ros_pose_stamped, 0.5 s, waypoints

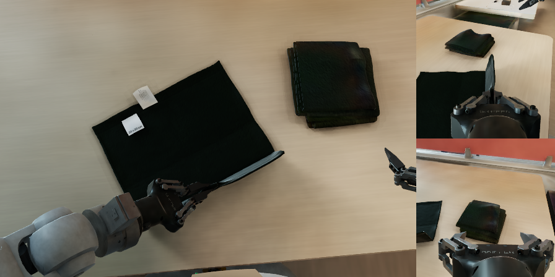R 298 -350 180, 79 19 -58, 24 -97 1, 102. L 256 0 103, 33 -75 -57, -92 -40 0, 8. Camera 91 17 1017, 27 -2 -96, -9 -100 0
right_pose: {position: {x: 0.2980, y: -0.3497, z: 0.1803}, orientation: {x: -0.882, y: -0.112, z: -0.454, w: 0.049}}
right_gripper: {position: 0.1018}
left_pose: {position: {x: 0.2565, y: 0.0004, z: 0.1032}, orientation: {x: 0.743, y: -0.484, z: 0.386, w: 0.253}}
left_gripper: {position: 0.0083}

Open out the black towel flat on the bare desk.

left_pose: {position: {x: 0.2363, y: -0.0078, z: 0.0615}, orientation: {x: 0.745, y: -0.481, z: 0.387, w: 0.252}}
left_gripper: {position: 0.0000}
